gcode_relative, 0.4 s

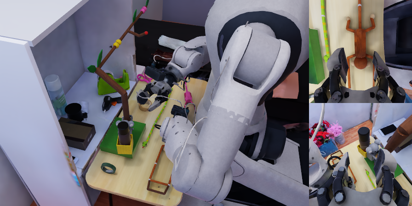R 310 114 250, 45 80 -40, 86 -50 -4, 56. L 201 69 45, 13 -54 -83, -99 0 -16, 56. Camera 53 802 957, 22 -69 -69, -95 -30 0

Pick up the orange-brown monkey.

T1 G91 G1 X0.0 Y0.0 Z0.0 A0.0 B0.0 C0.0 S56.4
T2 G91 G1 X2.7 Y-11.9 Z-20.2 A-0.1 B0.4 C0.1 S55.5
